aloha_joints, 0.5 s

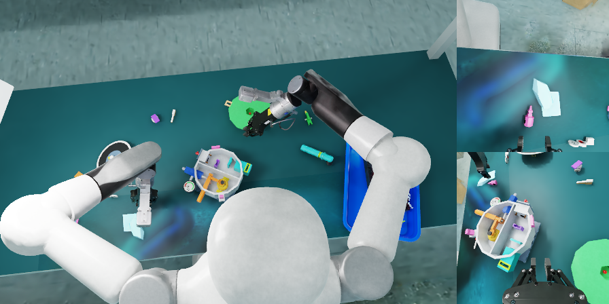R joints 93 30 -108 -63 64 23 61, 494 -44 182, -10 65 -75, 97 -9 -22, 16. L joints -108 52 137 -102 11 -41 -70, 301 335 86, -24 25 -94, 1 97 26, 37. Camera 8 51 1260, 36 -2 -93, -9 -100 -1
[-1.891, 0.913, 2.398, -1.786, 0.197, -0.715, -1.222, 0.54, 1.615, 0.532, -1.882, -1.100, 1.119, 0.402, 1.067, 0.23]

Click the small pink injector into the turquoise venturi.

[-1.843, 0.908, 2.394, -1.754, 0.250, -0.729, -1.175, 0.55, 1.615, 0.532, -1.882, -1.100, 1.119, 0.402, 1.067, 0.22]
